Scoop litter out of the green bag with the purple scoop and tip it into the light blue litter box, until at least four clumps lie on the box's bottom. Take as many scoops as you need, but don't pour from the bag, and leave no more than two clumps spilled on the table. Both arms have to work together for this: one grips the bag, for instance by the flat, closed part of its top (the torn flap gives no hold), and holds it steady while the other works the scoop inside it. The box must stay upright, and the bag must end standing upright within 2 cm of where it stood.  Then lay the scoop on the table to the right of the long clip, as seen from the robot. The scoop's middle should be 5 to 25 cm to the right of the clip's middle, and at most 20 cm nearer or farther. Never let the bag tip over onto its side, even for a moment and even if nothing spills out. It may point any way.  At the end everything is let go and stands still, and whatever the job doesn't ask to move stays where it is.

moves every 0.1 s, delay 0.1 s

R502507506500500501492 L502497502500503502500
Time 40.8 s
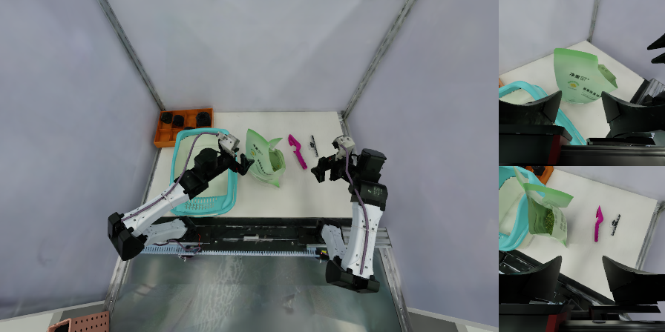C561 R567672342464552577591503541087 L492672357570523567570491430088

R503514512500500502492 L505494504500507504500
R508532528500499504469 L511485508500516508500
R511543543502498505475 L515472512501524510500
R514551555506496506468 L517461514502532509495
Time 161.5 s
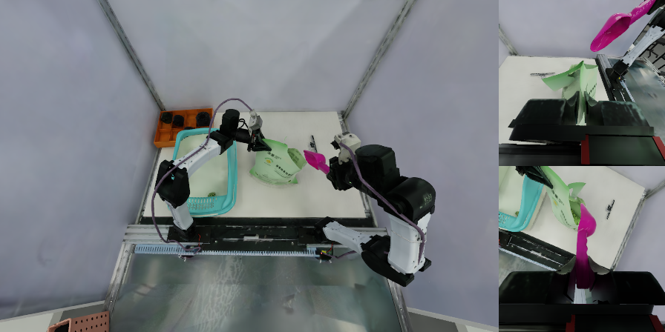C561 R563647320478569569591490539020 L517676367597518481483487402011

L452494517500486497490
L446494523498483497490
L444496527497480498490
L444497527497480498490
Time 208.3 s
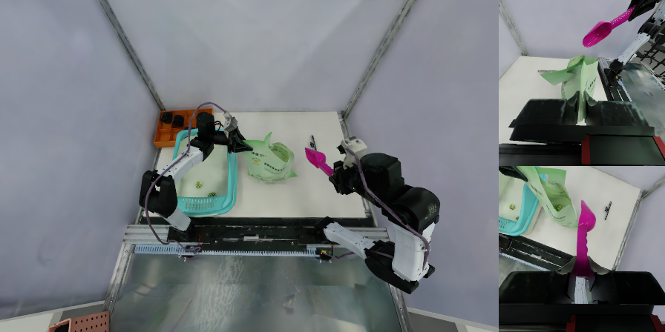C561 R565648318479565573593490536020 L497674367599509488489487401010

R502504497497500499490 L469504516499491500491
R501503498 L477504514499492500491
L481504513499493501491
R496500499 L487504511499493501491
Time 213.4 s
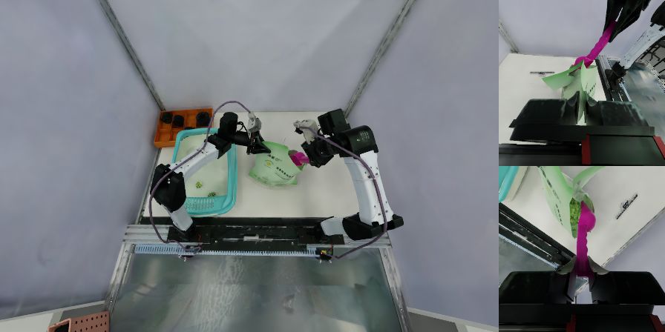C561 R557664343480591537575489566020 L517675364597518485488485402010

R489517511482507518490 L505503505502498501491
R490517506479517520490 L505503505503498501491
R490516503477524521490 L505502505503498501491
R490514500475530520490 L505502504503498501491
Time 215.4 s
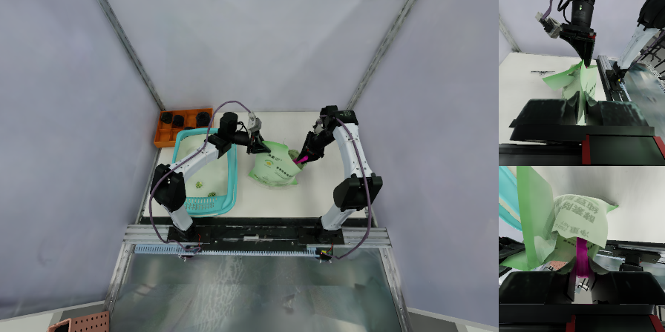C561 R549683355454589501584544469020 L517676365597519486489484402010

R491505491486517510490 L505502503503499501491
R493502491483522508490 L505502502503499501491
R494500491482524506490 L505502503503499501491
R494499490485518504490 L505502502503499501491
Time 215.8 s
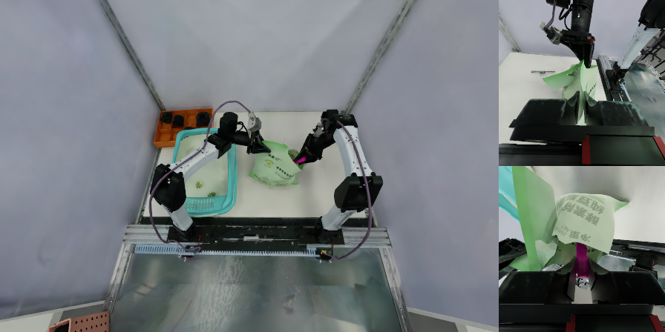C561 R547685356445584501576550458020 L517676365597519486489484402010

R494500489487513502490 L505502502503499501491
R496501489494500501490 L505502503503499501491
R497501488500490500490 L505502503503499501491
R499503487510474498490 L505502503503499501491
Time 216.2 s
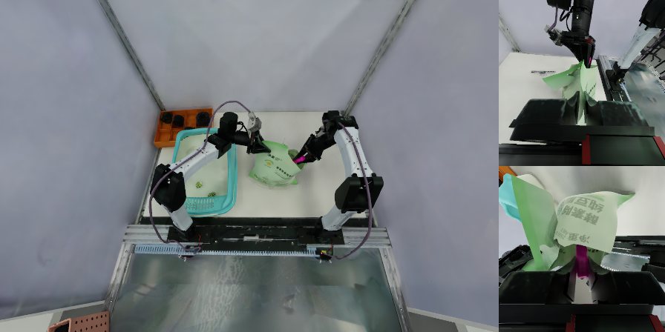C561 R546685357444583502570549448020 L517676365597519487489484402010

R499503488518461497490 L505502502503499501491
R499503490522453496490 L505502502503499501491
R498502490523451496490 L505502503503499501491
R498501489517461498490 L505502502503499501491
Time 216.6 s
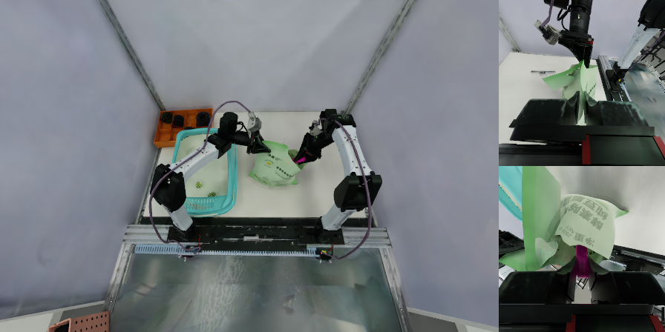C561 R547686357446584501583553481020 L517676365597519487489484402010

R498501488511471500490 L505502503503499501491
R495500487499489502490 L505502502503499501491
R494499487491503504490 L505502502503499501491
R492498487479522506490 L505502503503499501491
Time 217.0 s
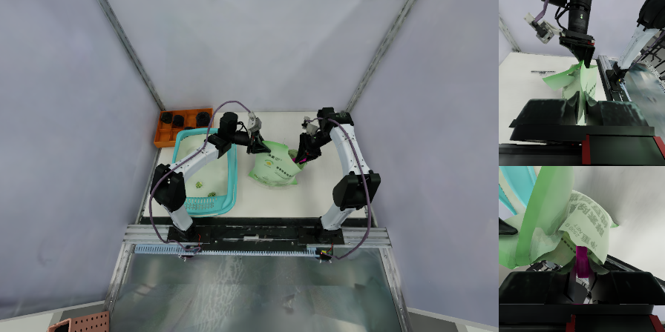C561 R549687357448586501585551509020 L517676365597519487489484402010

R490498486470537508490 L505502502503499501491
R489498487466543508490 L505502502503499501491
R490496488466543507490 L505502503503499501491
R491496490473533504490 L505502503503499501491
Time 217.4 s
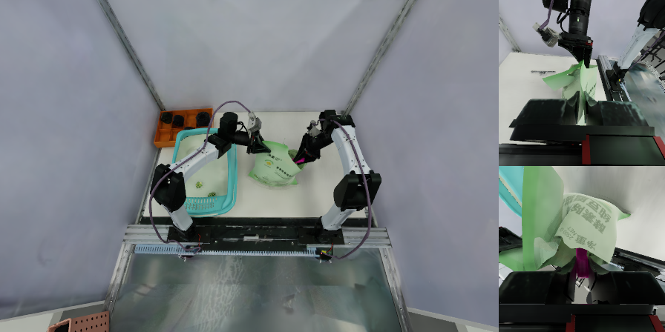C561 R546687357442582501579556475020 L517676365597519487489484402010

R492497491479524502490 L505502502503499501491
R495498490485515501490 L505502502503499501491
R497499489489509500490 L505502502503499501491
R499500489492505500490 L505502502503499501491
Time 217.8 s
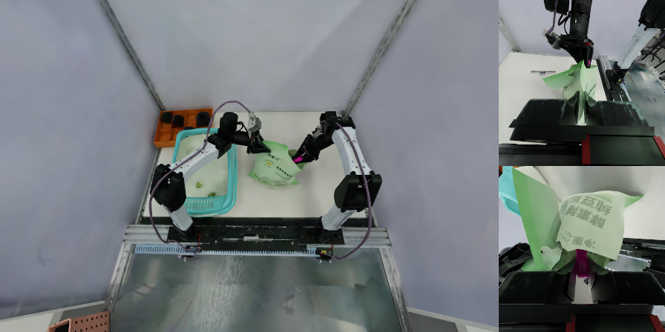C561 R544686357440580501569553450020 L517676365597519487489484402010

R499501488493503499490 L505502503503499501491
R500501488494502499490 L505502502503499501491
R500501488494502499490 L505502502503499501491
R500501488494501499490 L505502502503499501491
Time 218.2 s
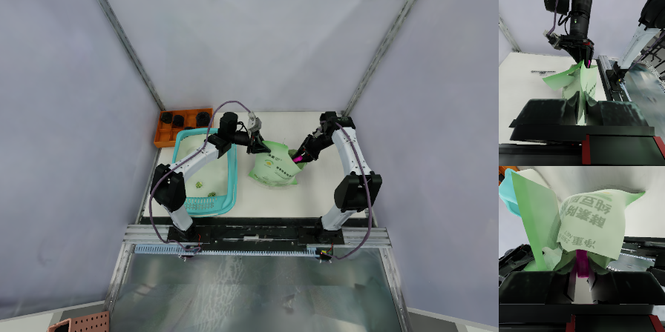C561 R544685357439580502567552448020 L517676365597519487489484402010

R500500489494501499490 L505502502503499501491
R500500490495500499490 L505502502503499501491
R501500491496500499490 L505502502503499501491
R501500491496500499490 L505502502503499501491
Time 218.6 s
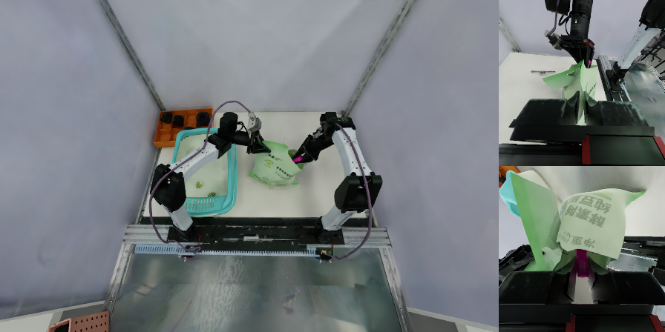C561 R543685357439579502566552446020 L517676365597519487489484402010

R501500492496500499490 L505502502503499501491
R501501494497500500490 L505502502503499501491
R500501496 L505502502503499501491
R500501498 L505502502503499501491
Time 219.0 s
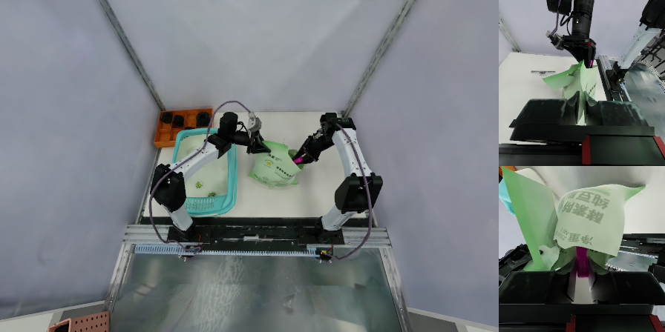C561 R543685356439580500566551445020 L517676365597519487489484402010

R500501498 L505502502503499501491
L505502502503499501491
L505502502503499501491
L505502502503499501491
R501503500504493499490 L505502502503499501491
R501505500509486499490 L505502502503499501491
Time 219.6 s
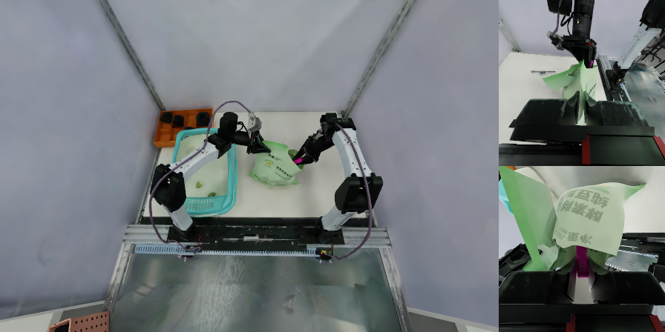C561 R543685355439579500566551445020 L517676365597519487489484402010

R502506500518472498490 L505502503503499501491
R502507500527460498490 L505502502503499501491
R501506502530454498490 L505502503503499501491
R499505506532452498490 L505502502503499501491
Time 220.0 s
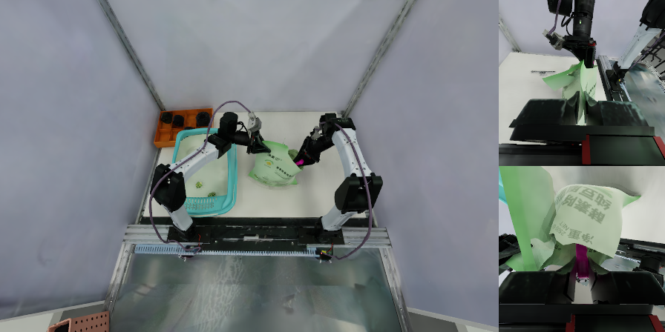C561 R545686353441581497577555467020 L517676365597519487489484402010

R498504510527462499490 L505502502503499501491
R497503512522472501490 L505502502503499501491
R495502515511489502490 L505502502503499501491
R493500516503503503490 L505502502503499501491
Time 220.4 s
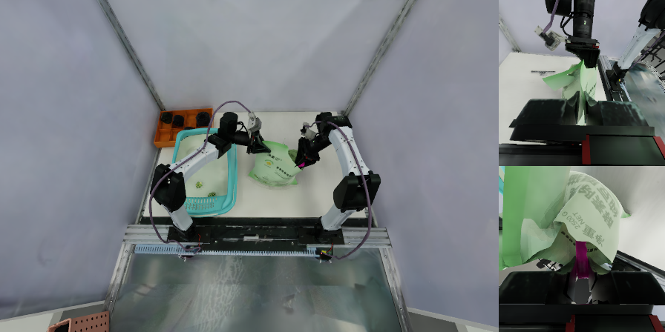C561 R546688351444583493583556503020 L517676365597519487489484402010

R490499517490521503490 L505502502503499501491
R488498518481534504490 L505502502503499501491
R487497520477540503490 L505502502503499501491
R487498521476541503490 L505502502503499501491
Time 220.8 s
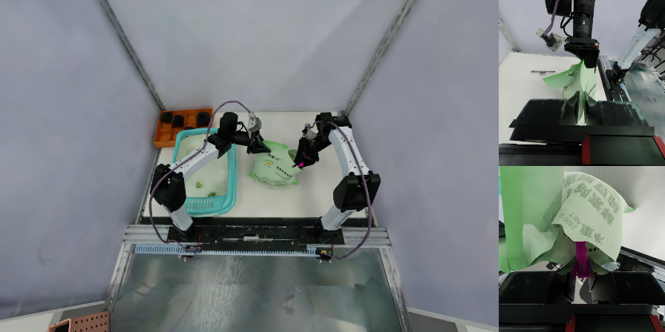C561 R544687351442581493581556483020 L517676365597519487489484402010

R488499521482532502490 L505502502503499501491
R491501520488523501490 L505502502503499501491
R494504519500507500490 L505502502503499501491
R496506519509496501490 L505502502503499501491
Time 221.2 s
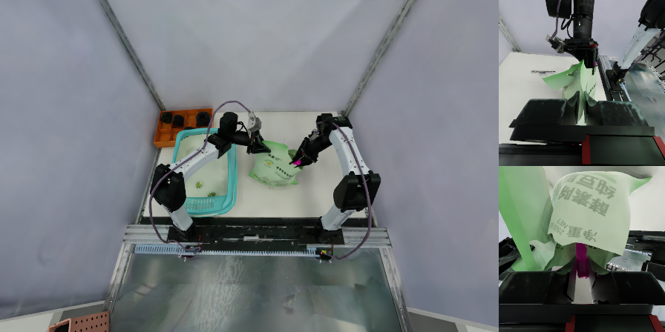C561 R541685352439579493571550450021 L517676365597519487489484402010

R499508517521480501490 L505502503
R500510515530468501490 L505502503503499501491
R500511515536461502490 L505502502503499501491
R499510515538459502490 L505502502503499501491
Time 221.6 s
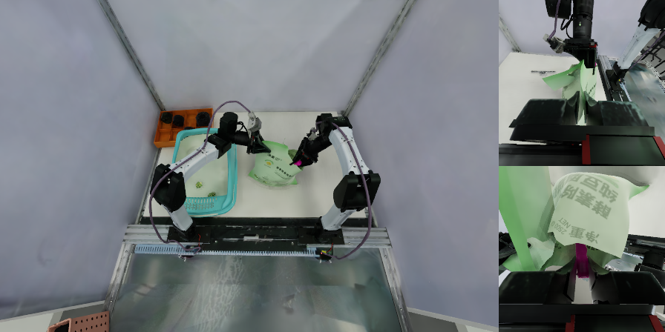C561 R542686352440580492576554465021 L517676365597519487489484402010

R498509517532467503490 L505502502503499501491
R497507517527475504490 L505502502
R495506518516490503490 L505502503503499501491
R494506518507502502490 L505502504502498501491
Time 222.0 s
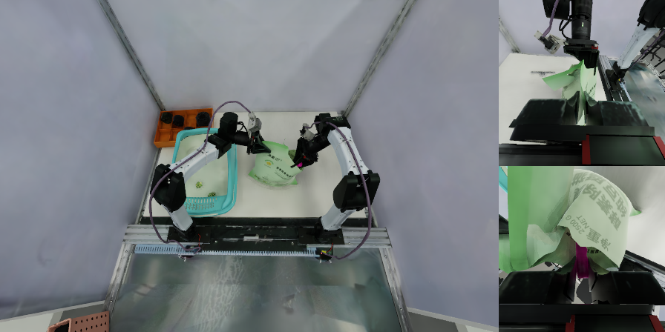C561 R543687351439579492580560495021 L517676365597518486488485402010

R491504519494519501490 L505503504
R488502521483533501490 L505502504502498501491
R486500524479539501490 L505503505502498501491
R485499526479540501490 L505502505502498501491
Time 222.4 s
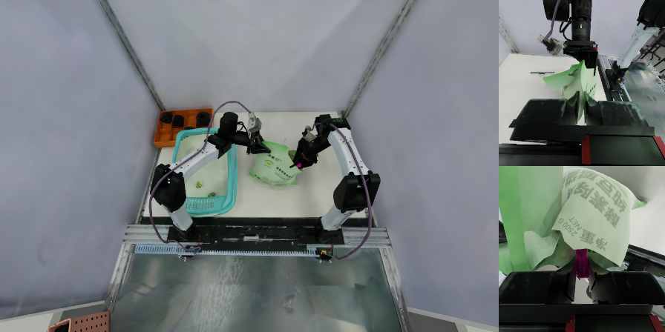C561 R542687350438578492577558475020 L517676365597518485488485402010

R488500525485532499490 L505502505502498501491
R491502523491524499490 L505502505502498501491
R493503520496516499490 L506502504502498501491
R495504517500510499490 L507501504503498501491
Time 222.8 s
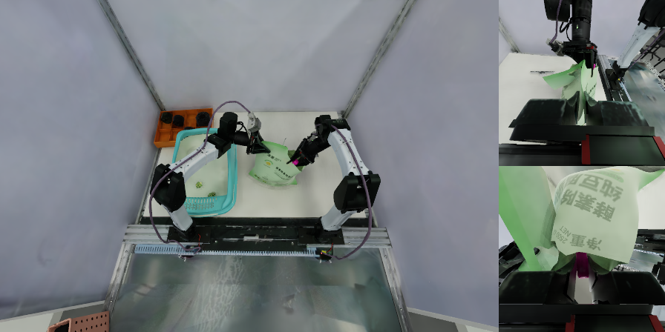C561 R539686353436576494566551444021 L516676365597519485488485402010

R496505516503506499490 L507501504503498501491
R496505516504503498490 L507501504503498501491
R497505516505502498490 L507501504503498501491
R497505515505502498490 L507501504502498501491
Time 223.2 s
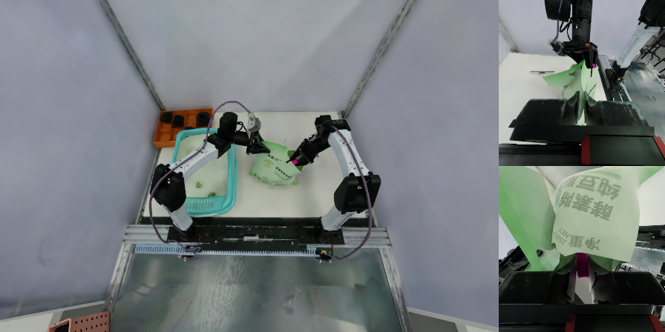C561 R538685354435576495563549439021 L516676365597519485488485402010

R497505515505502498490 L507501504503498501491
R497505515506501498490 L507501504503498501491
R498505515506500498490 L507501504503498501491
R498506515507499498490 L507501504503498501491
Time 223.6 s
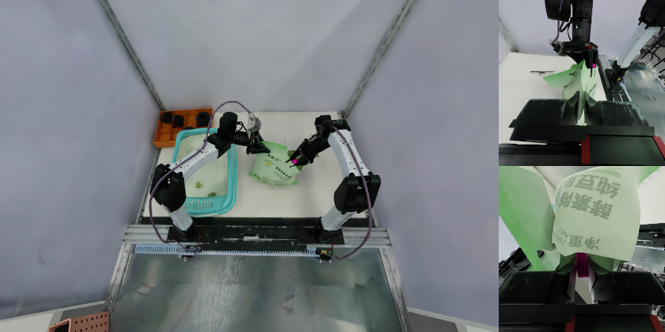C561 R538685354435576495561548437021 L516676365597519485488485402010

R498506515507499498490 L507501504503498501491
R498506515507499498490 L507501504503498501491
R498506515507499498490 L507501504503498501491
R499506514507499498490 L507501504503498501491
R499506514507499498490 L507501504503498501491
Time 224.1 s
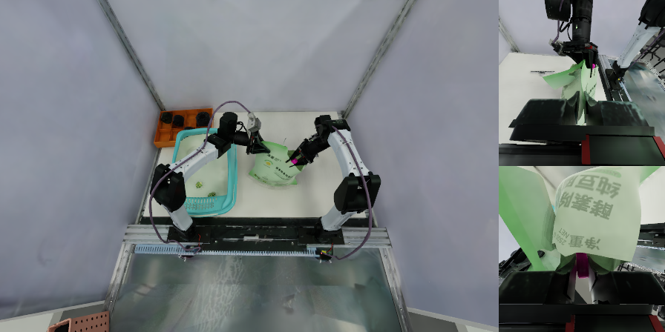C561 R538685354435576495561548437021 L516676365597519485488485402010

R499506514507499498490 L507501504503498501491
R499505513506499498490 L507501504503498501491
R500505513506499498490 L507501504503498501491
R500505513506499499490 L507501504503498501491
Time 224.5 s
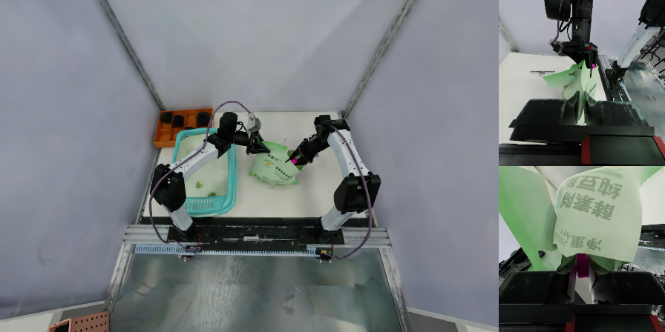C561 R537685354435576496561549438021 L516676365597519485488485402010

R500505513506499499490 L507501504503498501491
R500505513506499499490 L507501504503498501491
R500505513506499498490 L507501504503498501491
R500505513506499498490 L507501504503498501491
R500505513506499499490 L507501504503498501491
R500505512506499499490 L507501504503498501491
R500505512506499499490 L507501504503498501491
R502506514511492499490 L507501504503498501491
R504506515516485499490 L507501504503498501491
R507509514526473500490 L507501504503498501491
R509511513534463501490 L507501504503498501491
R510512514538458502490 L507501503503498501491
R509511517540456503490 L507501503503498501491
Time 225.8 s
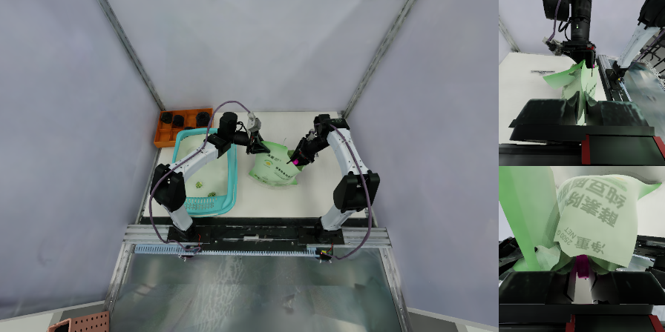C561 R539687353437577494572556459020 L516676365597519486488485402010

R506509519533465504490 L507501503503498501491
R502507519527473504490 L507501503503498501491
R498503519515490504490 L508501503503498501491
R496499517505503503490 L507501503503498500491
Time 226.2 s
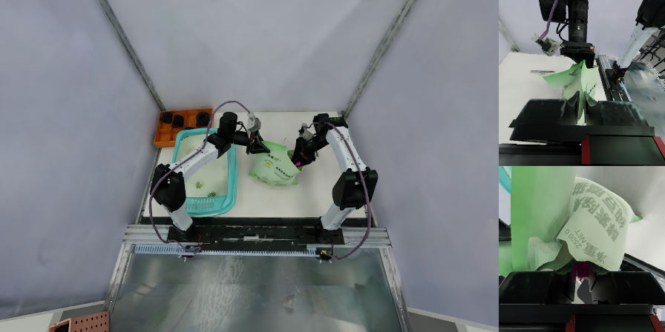C561 R542690354438578492578562495020 L516676365597519486488485402010

R492497517492519502490 L507501503503498500491
R489494518482531502490 L508501503503498501491
R488494520477537501490 L508501503503498501491
R488494520476538501490 L508501503503498500491
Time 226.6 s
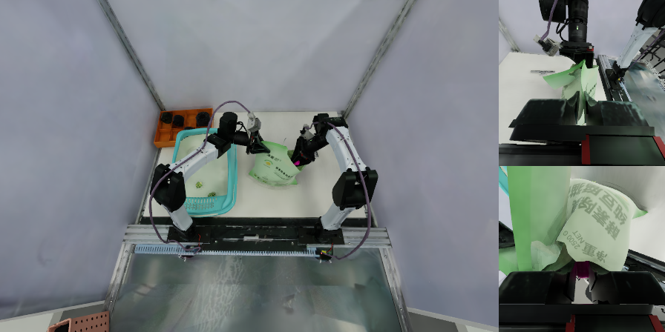C561 R540689354437577493576560477021 L516676365597519486489484402010

R490496519482531500490 L507501503503498500491
R493499516487523500490 L507501503503498500491
R498502513499509501490 L508501503503498500491
R502505511508497501490 L507501503503498500491
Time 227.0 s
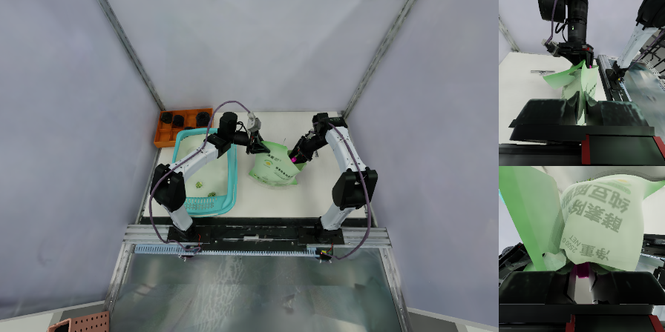C561 R537686357435576495566553446021 L516676365597519486489484402010

R506508508521482501490 L507501503503498500491
R509511505531471502490 L507501503503499500491
R509511506536465502490 L507501503503499500491
R508509506536463501490 L507501503503499500491
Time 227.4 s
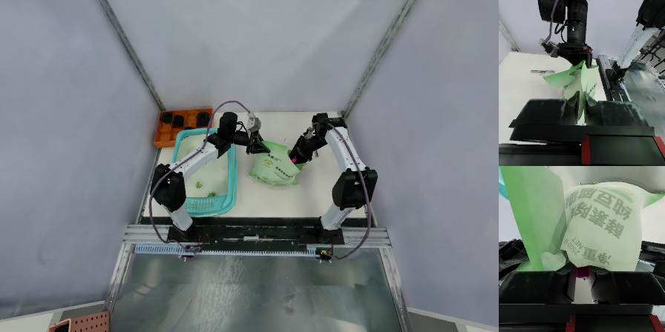C561 R538688357434575495571559461021 L516676365597519486489484402010

R506505506530470500490 L508501503503499500491
R504503507524477501490 L507501503503499500491
R500501508512491502490 L507501503503499500491
R498499508503502502490 L507501502503499500491
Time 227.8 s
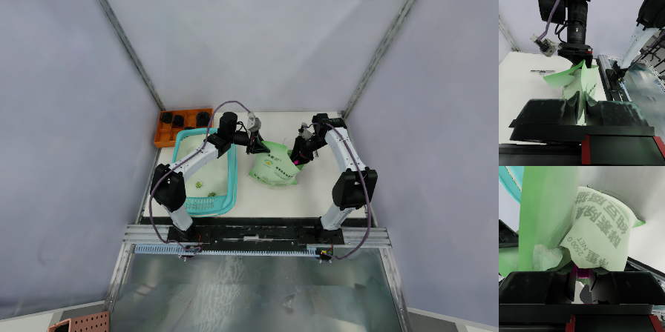C561 R540691356436576496576564492021 L516676365597519486489484402010

R494497509490517503490 L507501502504499500491
R492495510480529503490 L507501502504499500491
R490494511475535502490 L507501502504499500491
R490493512474537501490 L507501502504499500491
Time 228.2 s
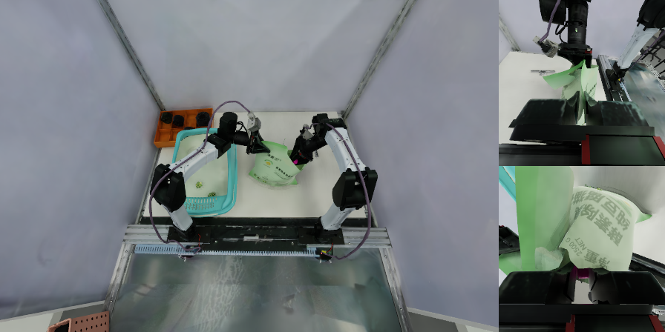C561 R539689356435576496574562474021 L516676365597519486489484402010

R492495512480530501490 L507501502504499500491
R494498511487522500490 L507501502504499500491
R496500510494513500490 L507501502503499500491
R498502510498508499490 L507501502504499500491
